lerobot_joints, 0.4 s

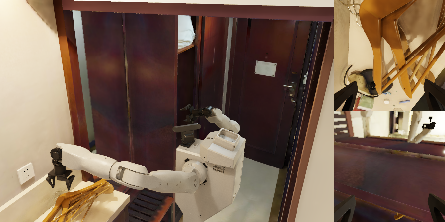R joints 24 -79 -94 151 0 -47 91, 278 -314 308, 93 -1 -36, 36 4 93, 89. L joints -16 124 14 -71 26 10 94, 543 642 213, 3 11 -99, -95 -32 -6, 84. Torso joints -310. Base. Head -43 18. Camera -532 1448 1196, 43 -81 -40, -88 -47 0
{"right_j1.pos": 23.8, "right_j2.pos": -79.0, "right_j3.pos": -94.2, "right_j4.pos": 150.6, "right_j5.pos": 0.4, "right_j6.pos": -47.1, "right_j7.pos": 91.1, "right_grip.pos": 99, "left_j1.pos": -15.9, "left_j2.pos": 124.2, "left_j3.pos": 14.4, "left_j4.pos": -71.0, "left_j5.pos": 25.5, "left_j6.pos": 10.3, "left_j7.pos": 93.8, "left_grip.pos": 94, "t1.pos": -310.0, "forward.pos": 0.0, "left.pos": 0.0, "turn_left.pos": 0.0, "pan.pos": -43.2, "tilt.pos": 17.9}

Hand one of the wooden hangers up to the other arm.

{"right_j1.pos": 23.8, "right_j2.pos": -79.0, "right_j3.pos": -94.2, "right_j4.pos": 150.6, "right_j5.pos": 0.4, "right_j6.pos": -47.1, "right_j7.pos": 91.1, "right_grip.pos": 99, "left_j1.pos": -27.3, "left_j2.pos": 129.8, "left_j3.pos": 11.7, "left_j4.pos": -61.9, "left_j5.pos": 32.4, "left_j6.pos": 3.1, "left_j7.pos": 94.3, "left_grip.pos": 54, "t1.pos": -310.0, "forward.pos": -0.1, "left.pos": 0.0, "turn_left.pos": 0.0, "pan.pos": -43.2, "tilt.pos": 17.9}
